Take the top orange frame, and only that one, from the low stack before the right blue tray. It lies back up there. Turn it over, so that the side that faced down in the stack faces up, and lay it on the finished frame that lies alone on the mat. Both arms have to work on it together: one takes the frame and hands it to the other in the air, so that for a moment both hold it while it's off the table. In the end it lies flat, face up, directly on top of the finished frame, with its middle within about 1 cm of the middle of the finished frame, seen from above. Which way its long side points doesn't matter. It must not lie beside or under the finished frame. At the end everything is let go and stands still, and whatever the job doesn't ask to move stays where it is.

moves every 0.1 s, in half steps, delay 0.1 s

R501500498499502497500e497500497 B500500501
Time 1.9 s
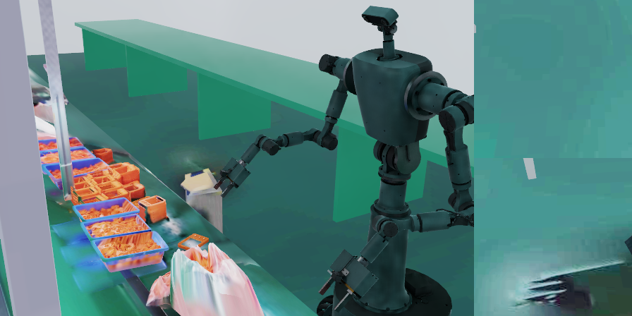C519 R479729781436573476468502595086e591683830 L565740597435572476467502594086e683684635 E500541

R502502501498506493500e492500493 L506508500
R502502490493512489500e485498484 L506508500
R503498480491520484500e475496474 L504504501
R508494471491524478500e469494463 L504504501
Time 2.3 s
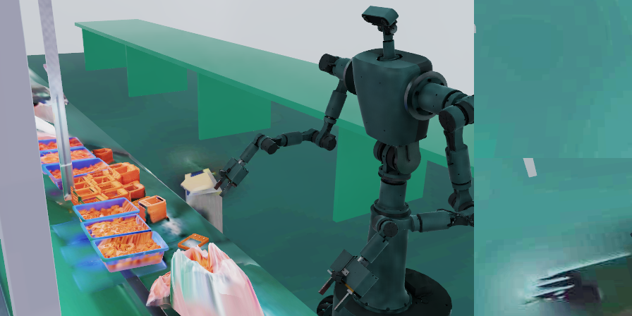C519 R479728779439576478475508597086e588682827 L565740597435572476467502594086e683684635 E500541

R511488464488526474500e463490457 L504506501
R515482459489532472500e458486451 L503504499
R520474458491534471500e456482446
R523464455491536471500e455478443
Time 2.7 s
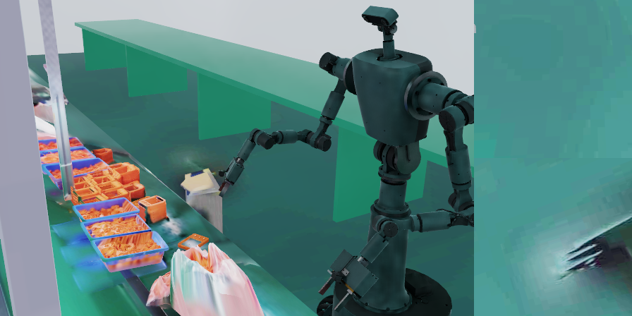C519 R482725769450585483501520598086e580679817 L565740597435572476467502594086e683684635 E500541

R528456457494538470500e453472442
R533448461498538471500e454468440
R536442466501540475500e457464442
R539436469504540478500e461462443
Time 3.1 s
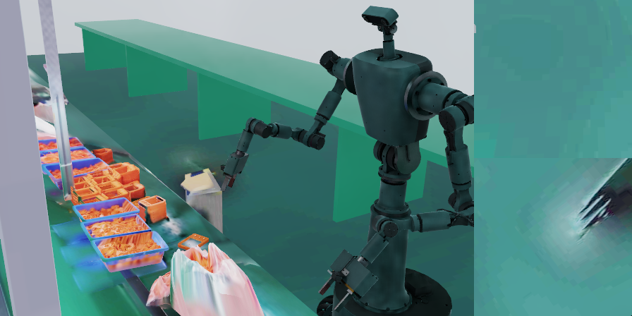C519 R488714759466594492535520592086e570673804 L565740597435572476467502594086e683684635 E500541

R541430476507538481500e464460446
R540430485508536484500e469458450
R539432491509532486500e473460456
R536434494510530491500e478462462
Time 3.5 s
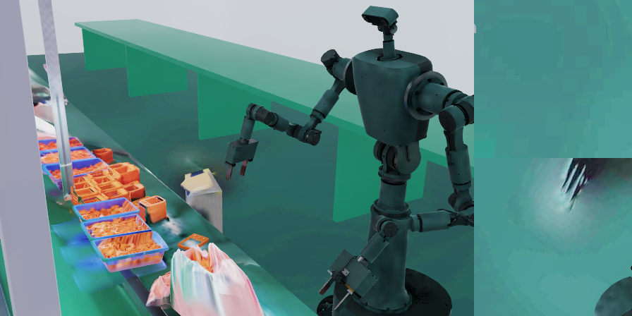C519 R497698754478597505563510577086e562664792 L565740597435572476467502594086e683684635 E500541

R532442499511526493500e482466468
R526454503510520495500e486472474
R520468503508514496500e492482482
R511484504503508497500e495490492
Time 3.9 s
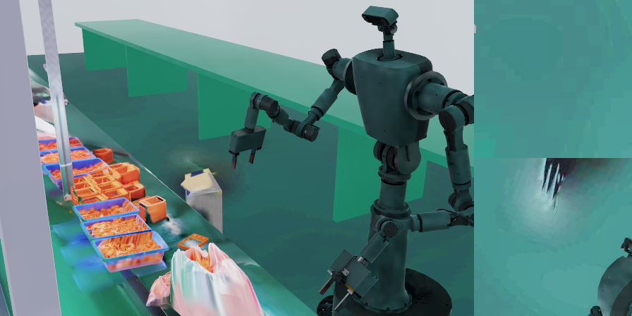C519 R504686753484597516576502565086e559657785 L565740597435572476467502594086e683684635 E500541

R504496506e498498499
R501504504
R501506504
R501504504
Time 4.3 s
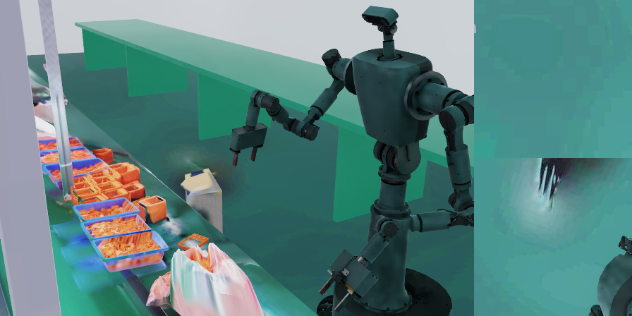C519 R505684753484597517577501563086e558656784 L565740597435572476467502594086e683684635 E500541

R501504504
R502506507
R501504504
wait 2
L496502505502500501500e497500503
L489506519510498502500e487502506
L477512540523494502500e475504510
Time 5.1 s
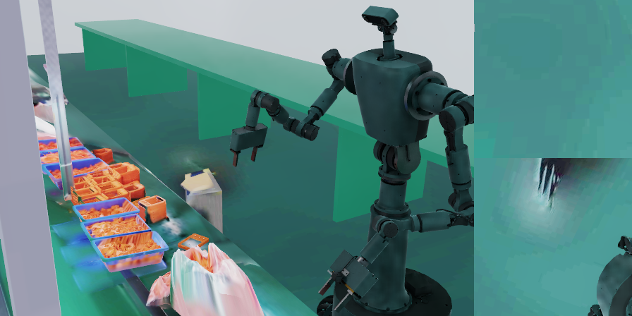C519 R505685753485597517577501563086e558656784 L565740598435573477467500594086e682684635 E500541

L461514560533492503500e462504516
L449512581541492504500e452504521
L437504603548492503500e442502525
L426492622556492504500e434500529
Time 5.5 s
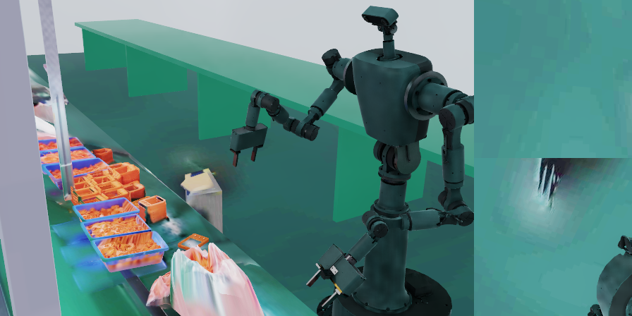C519 R505685753485597517577501563086e558656784 L556743613435575494462474589086e674685639 E500541

L417476640562494506500e430496530
L413458656564496504500e426492533
L410438665566500505500e421486535
L411414672567504503500e421482535
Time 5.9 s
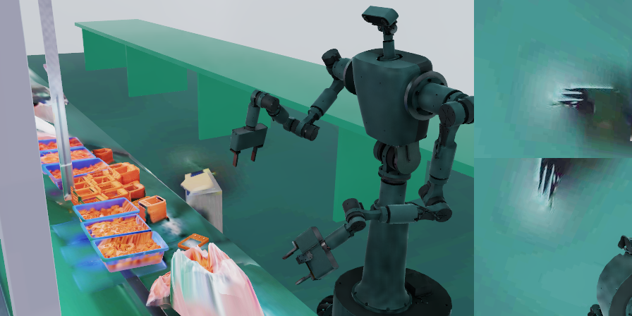C519 R505685753485597517577501563086e558656784 L538737645432569526460435565086e658684646 E500541

L417390674568506501500e421476535
L427372671567510503500e426472534
L438360663564514504500e430468534
L452352649559516502500e435466532
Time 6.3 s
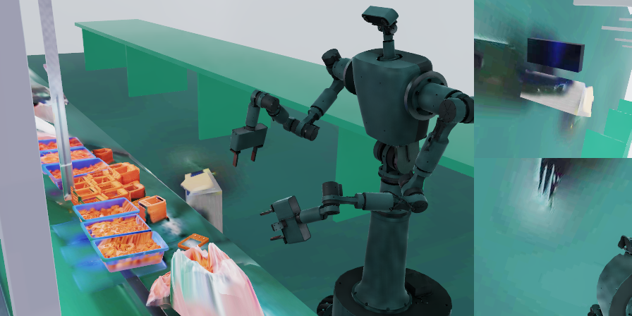C519 R505685753485597517577501563086e558656784 L522713682434545561464411527086e642679653 E500541

L464350632553516500500e442466530
L478360613547516500500e450466526
L487374593540516502500e458470523
L495396573532514501500e465474519
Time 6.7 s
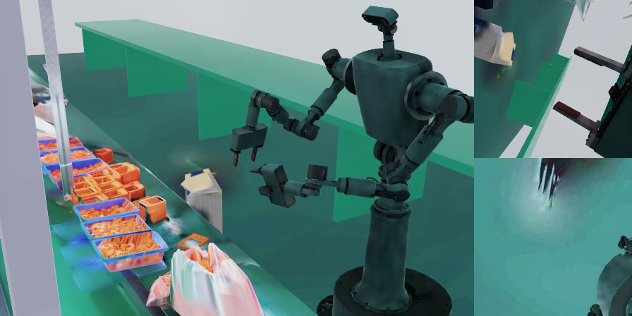C519 R505685753485597517577501563086e558656784 L515683710443516581466406495086e630672659 E500541

L498422551523510500500e476480514
L499456527513506500500e486488508
L498486510e493496502
hold
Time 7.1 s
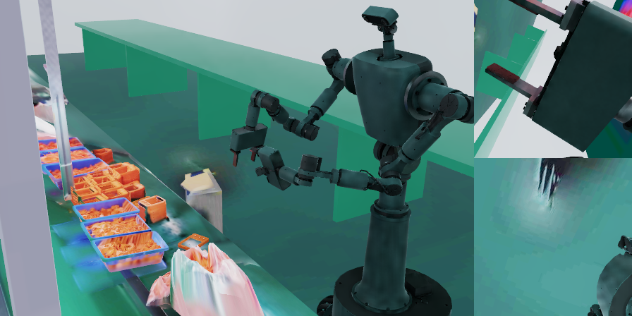C519 R505685753485597517577501563086e558656784 L515669719449504586465408484086e625668662 E500541

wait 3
B505499501
B509498502
B514497503
B517496504
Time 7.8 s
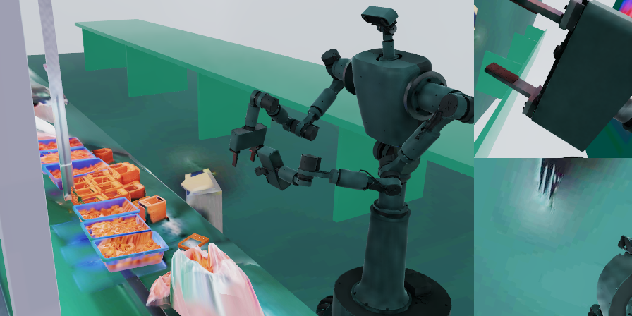C519 R504685752485597517577501564086e557656783 L514669719449504586465408484086e624668661 E500541

B518495504
B518495504
B518495504
B518495504
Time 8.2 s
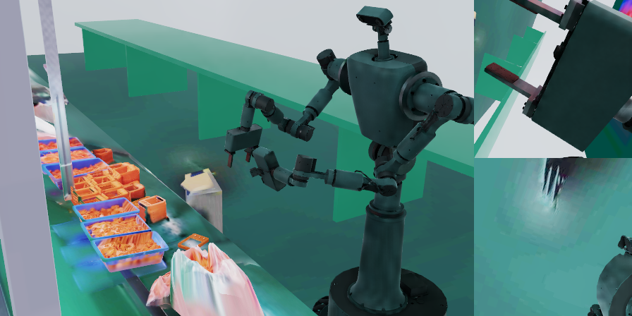C519 R499685750485597517577501564086e552656782 L510669717448504585465408483086e620668660 E500541

B518495504
B519495504
B519495504
B519495504
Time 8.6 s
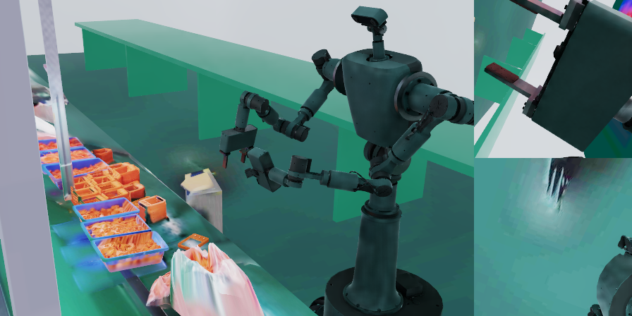C519 R494685748484597517576501565086e547656780 L505669715447504585465408483086e616668659 E500541

B518495504
B518495504
B518495504
B518496504
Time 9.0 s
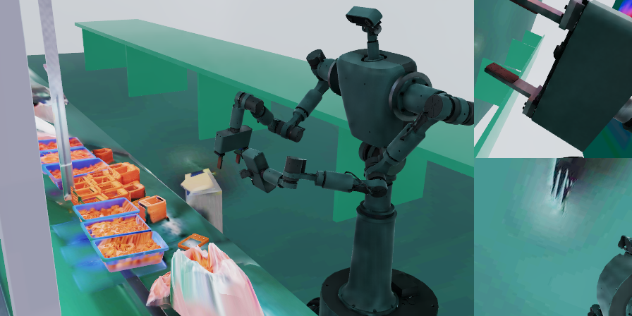C519 R489685746484597517576501565086e542656779 L500669713447504585465408483086e612668658 E500541

B518496504
B518495504
B518495504
B518495504
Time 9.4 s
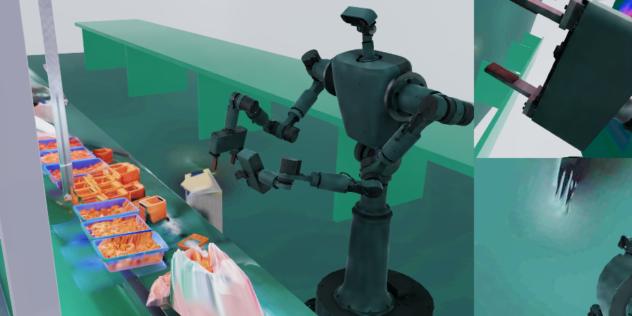C519 R484685744484597516575501566086e537656777 L495669711446504584466408482086e607668657 E500541

B518495504
B518495504
B518495504
B518495504
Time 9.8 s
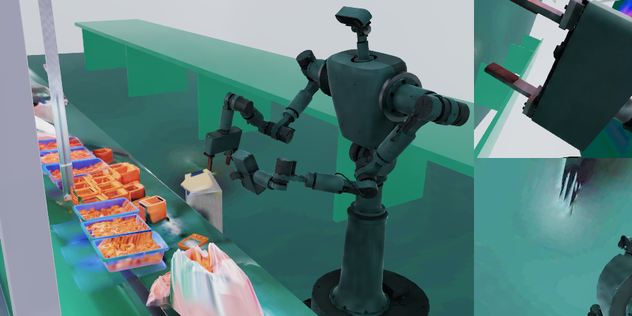C519 R479685742484597516575501567086e531656775 L491669709445504584466408482086e603668656 E500541

B519495504
B519495504
B519495504
B518495504
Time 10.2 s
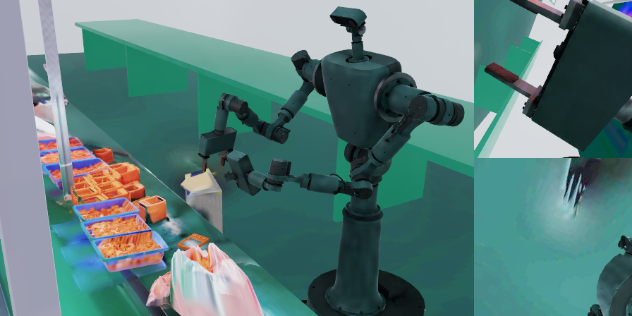C519 R474685740484597516574501567086e526656773 L486669707445504583466408482086e599668655 E500541

B518495504
B518495504
B518495504
B518495505
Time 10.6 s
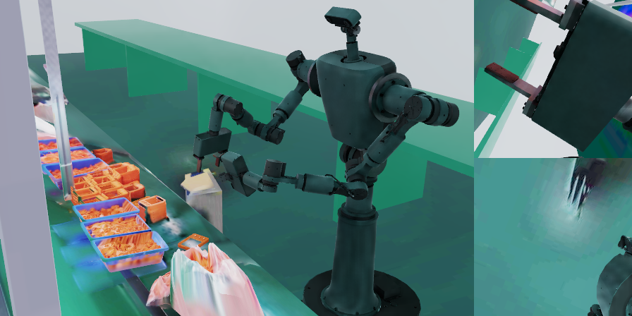C519 R469685737484597516574501568086e521656772 L481669705444504583466408482086e594668653 E500541

B518495505
B518495504
B518496504
B518496504
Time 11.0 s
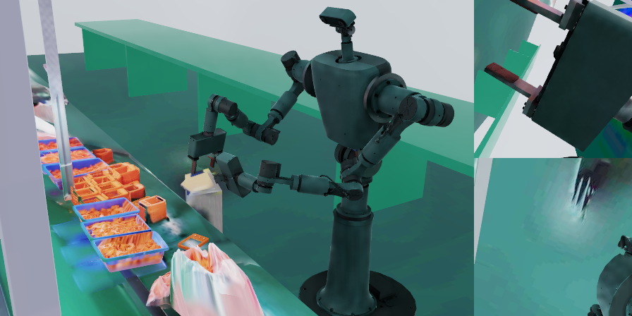C519 R464685735484597516573501568086e516656770 L476669702443504582466408481086e590668652 E500541

B518495504
B518495504
B518495504
B518495504
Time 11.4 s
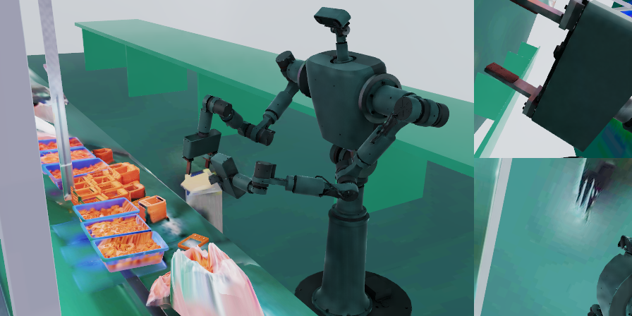C519 R460685733483597516572501569086e510656768 L472669700443504582466408481086e586668651 E500541

B518495504
B518495504
B518495504
B519495504
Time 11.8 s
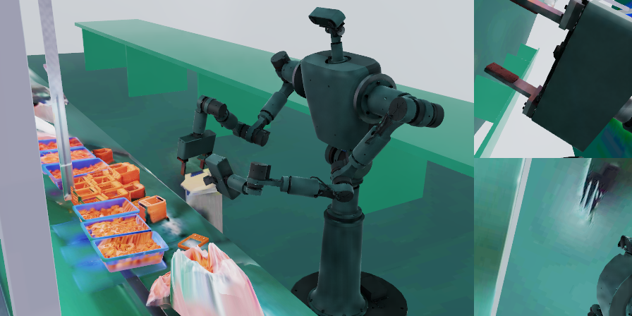C519 R455685730483597516572501570086e505656766 L467669698442504581467408481086e582668650 E500541

B519495504
B519495504
B518495504
B518495504
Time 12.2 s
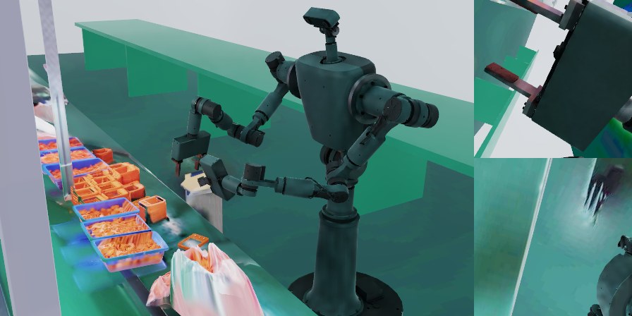C519 R450685728483597516571501570086e500656764 L463669696441504581467408481086e577668648 E500541

B518495504
B518495504
B518495504
B518495504
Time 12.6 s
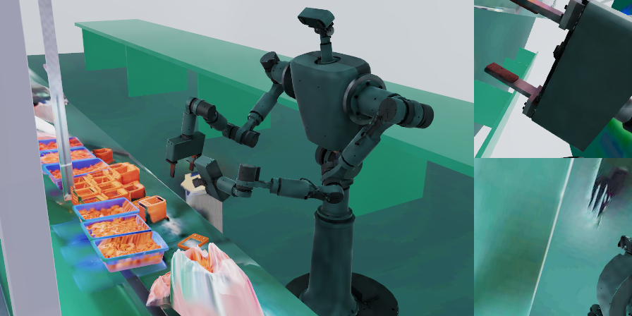C519 R445685725483597515571501571086e495656762 L458669693441504581467408480086e573668647 E500541

B518495504
B518495504
B518495504
B518495504
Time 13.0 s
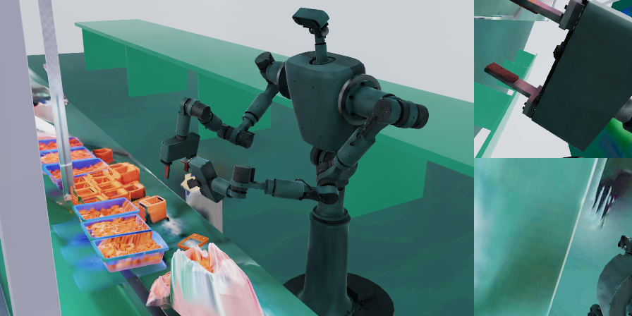C519 R440685723483597515570501571086e490656760 L453669691440504580467408480086e569668645 E500541

B518495504
B518495504
B518495505
B518495505
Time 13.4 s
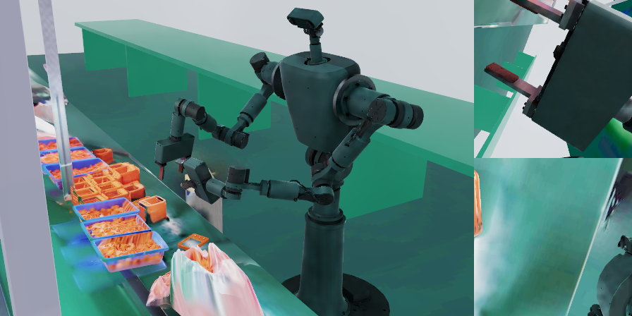C519 R435685721483597515570501572086e485656758 L449669689440504580467408480086e565668644 E500541

B518495504
B518495504
B518495504
B518495504
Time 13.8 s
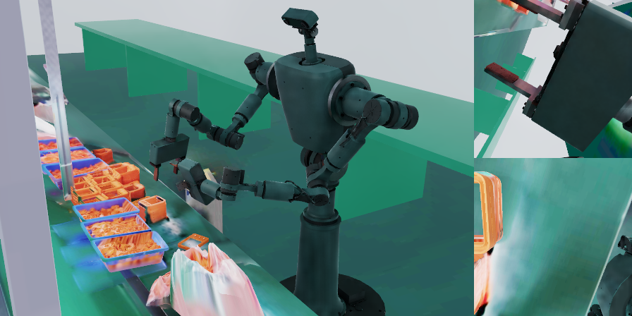C519 R430685718483597515569501572086e480656756 L444669686439504579467408479086e561668642 E500541

B518495504
B518495504
B518495504
B518495504
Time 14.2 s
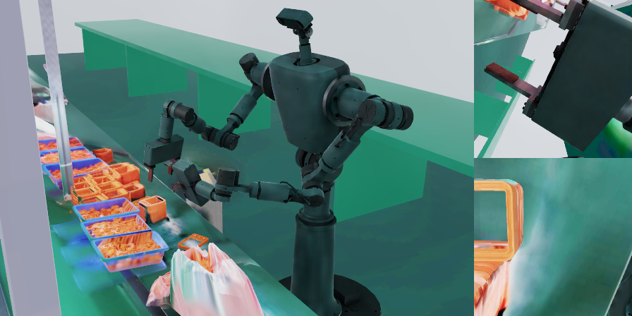C519 R426685715483597515568501573086e475656753 L440669684438504579467408479086e557668641 E500541

B518495504
B518495504
B518495504
B518495504
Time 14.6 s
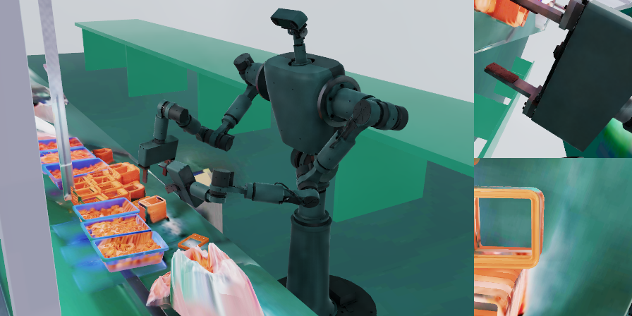C519 R421685713482597515568501573086e469656751 L435669681438504578468408479086e552668639 E500541

B518495504
B518495504
B518495504
B518495504
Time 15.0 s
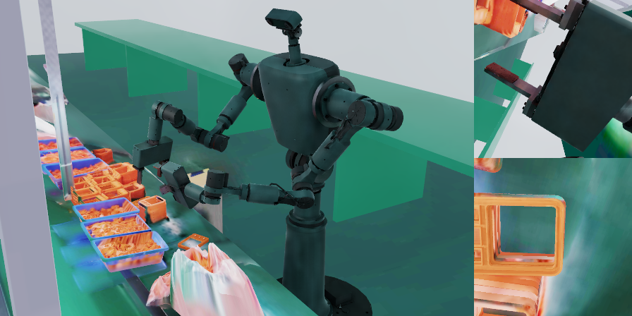C519 R416685710482597515567501574086e464656749 L431669679437504578468408479086e548668638 E500541

B518495504
B514496503
B509497502
hold
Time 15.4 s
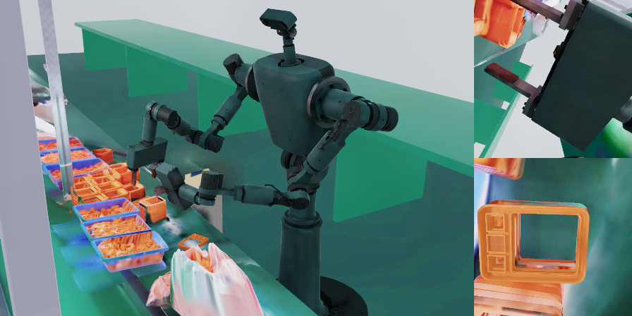C519 R412685708482597514567501574086e460656747 L427669676436504577468408478086e545668636 E500541

hold
hold
hold
R508506502498500499460
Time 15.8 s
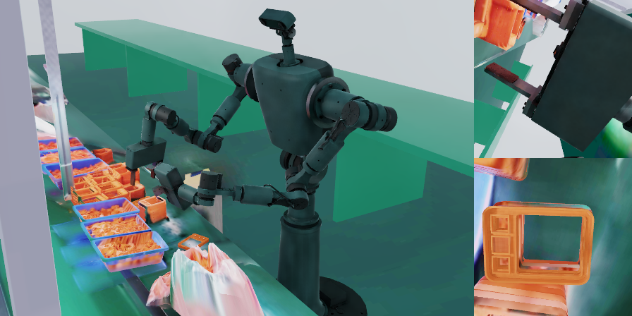C519 R411685707482597514567501575086e459656747 L426669676436504577468408478086e544668636 E500541

R516514504499500497460
R518518505497502496460
R516518504494502494475
R516518504495500493489
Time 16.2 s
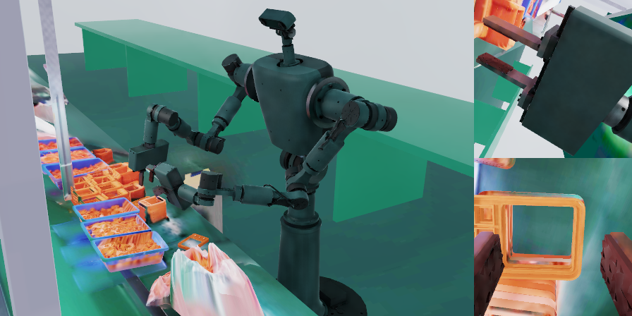C519 R414687708485598512567501574035e461658748 L426669676436504577468408478086e544668636 E500541

R516518504495502493500
R514520503493502492500
R513520505493502492500
R511522504492502493500
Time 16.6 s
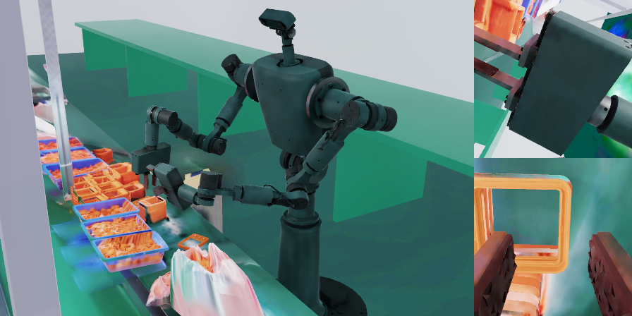C519 R418691709491599508568500573029e463661750 L426669676436504577468408478086e544668636 E500541

R510522503492500493500
R506512501496500495500
R504512500496502495500
R504516500494502494500
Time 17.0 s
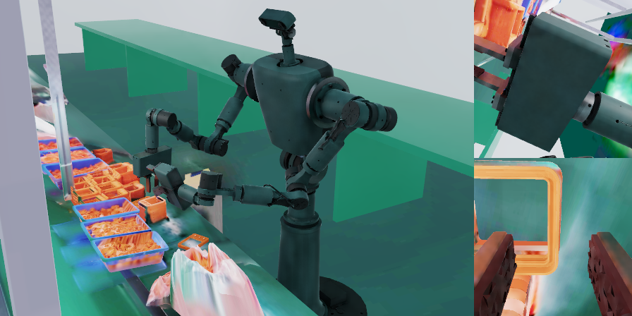C519 R420695710495600504568501573029e465664752 L426669676436504577468408478086e544668636 E500541

R504514500497500494500
R502514501
R500514500
R500512500498502499500
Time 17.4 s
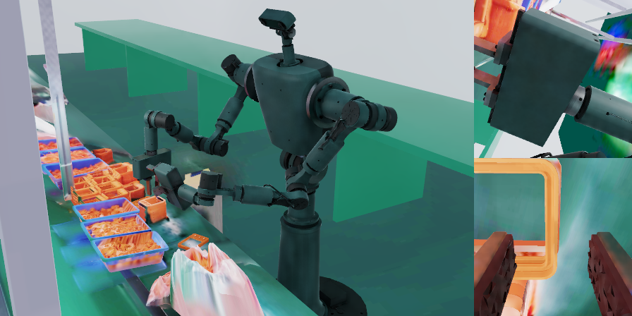C519 R420698709498600501569500573029e466665753 L426669676436504577468408478086e544668636 E500541

R500510500
R502510501
R500510500
R500510500
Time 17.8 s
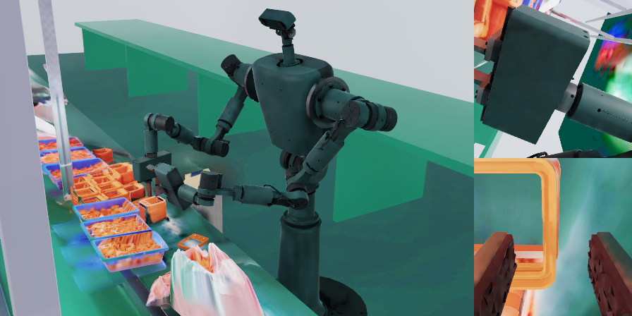C519 R420700710499600500569500572029e466666753 L426669676436504577468408478086e544668636 E500541

R500508500
R501506498
R501506498
R500506500
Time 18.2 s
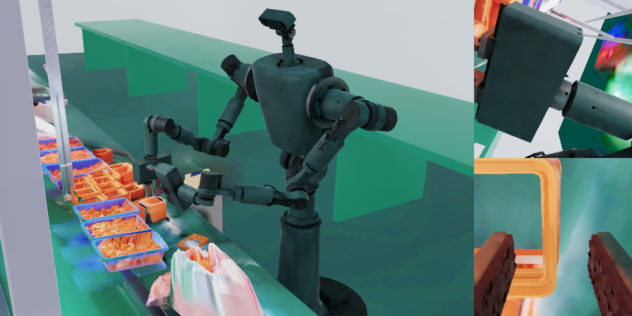C519 R420702709499600500569500572029e467666754 L426669676436504577468408478086e544668636 E500541

R500506500
R500506500
R500506500
R500506500
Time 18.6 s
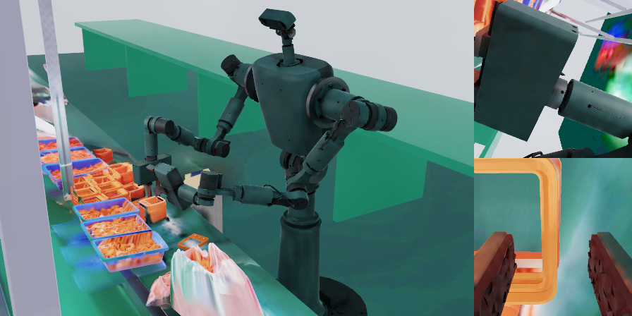C519 R420703709499600500569500572029e467667754 L426669676436504577468408478086e544668636 E500541

R500506500
R500508500
R500508500
R500504500
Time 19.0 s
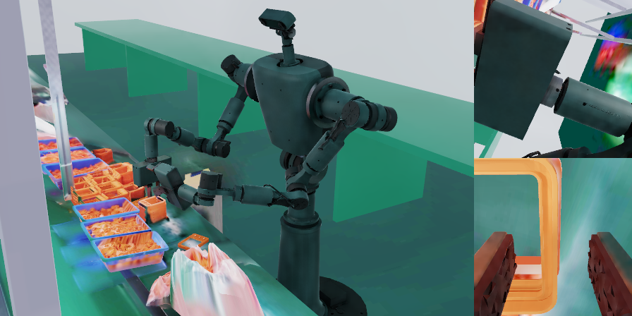C519 R420705709500600500569500572029e468667755 L426669676436504577468408478086e544668636 E500541

hold
hold
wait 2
R498500499498498499471
R498500499498498499471
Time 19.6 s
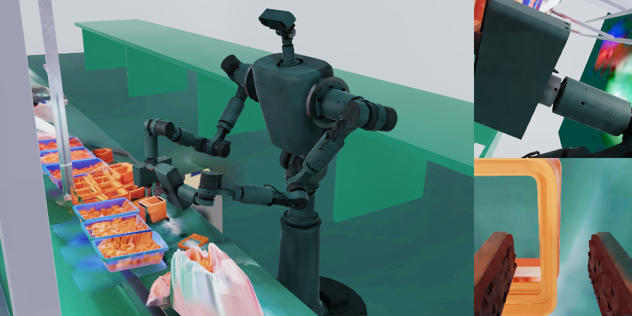C519 R420705709499600500569500572021e468667755 L426669676436504577468408478086e544668636 E500541

R498500499500498500487
R498500499500498500495
R500502500500500500495
R500502500500500500495
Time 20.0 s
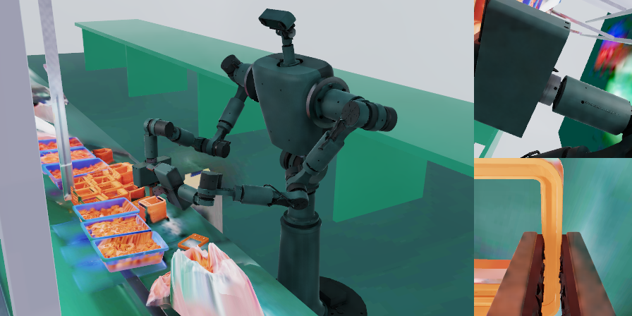C519 R420705710499600500569500573005e467667755 L426669676436504577468408478086e544668636 E500541

R500488500
R502478501
R503476504
R502474505
R502476505
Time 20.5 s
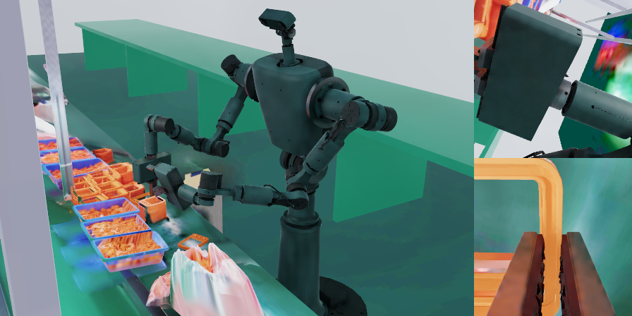C519 R420701711499600500568500573005e466666754 L426669676436504577468408478086e544668636 E500541

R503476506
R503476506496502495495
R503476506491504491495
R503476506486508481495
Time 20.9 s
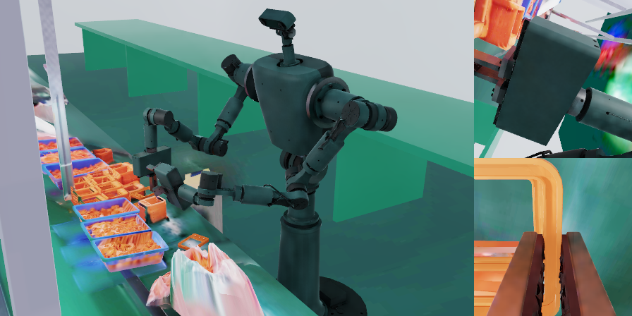C519 R421696712501600498569500572005e465665754 L426669676436504577468408478086e544668636 E500541

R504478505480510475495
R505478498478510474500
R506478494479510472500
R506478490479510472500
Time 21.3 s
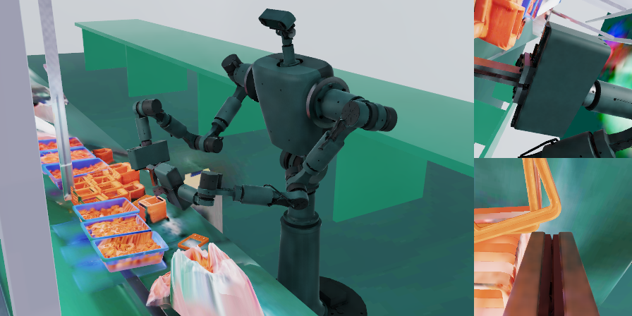C519 R422690712519597482574498567000e462663753 L426669676436504577468408478086e544668636 E500541

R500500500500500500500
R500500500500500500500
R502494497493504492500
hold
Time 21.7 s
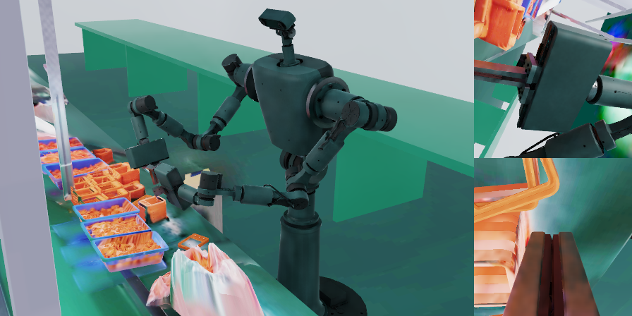C519 R423689711526593476576496565000e460662752 L426669676436504577468408478086e544668636 E500541

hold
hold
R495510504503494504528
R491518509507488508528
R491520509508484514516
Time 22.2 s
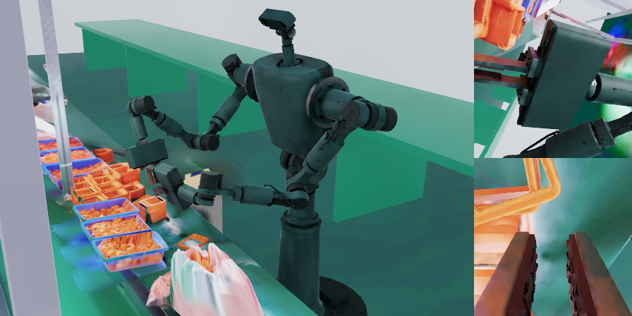C519 R422690712526594477574496567019e460662753 L426669676436504577468408478086e544668636 E500541

R491520509511480517500
R491522509513478518500
R492522507511478517500
R495514504508488511500
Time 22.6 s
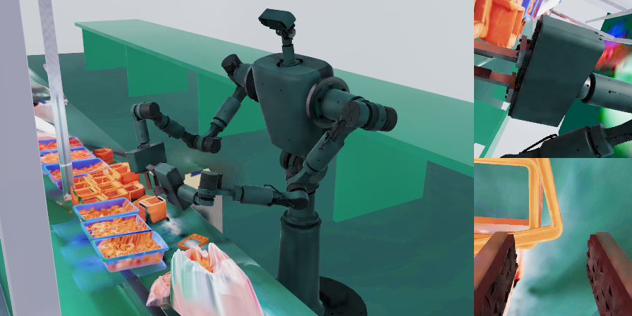C519 R420694713516598488563499578028e460664755 L426669676436504577468408478086e544668636 E500541

R495512504508488511500
R495516504508484514500
R496514503507486513500
R497512501506488510500
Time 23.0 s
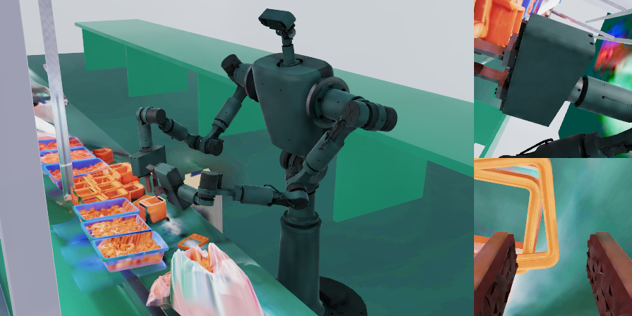C519 R419697714507600496554500584028e462665756 L426669676436504577468408478086e544668636 E500541

R499512502505490507500
R499512502505492507500
R499512502503494506500
R500510500
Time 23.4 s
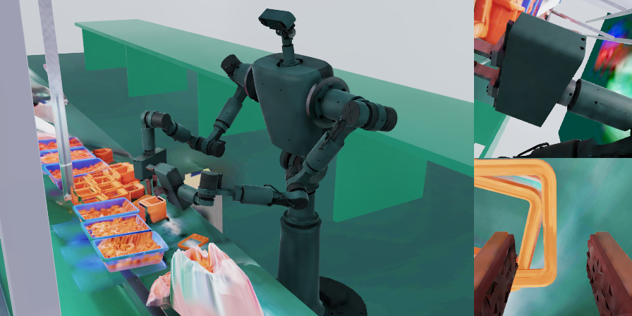C519 R419700714501600500548500588028e463666758 L426669676436504577468408478086e544668636 E500541

R500508500
R500508500
R500508500
R500508500
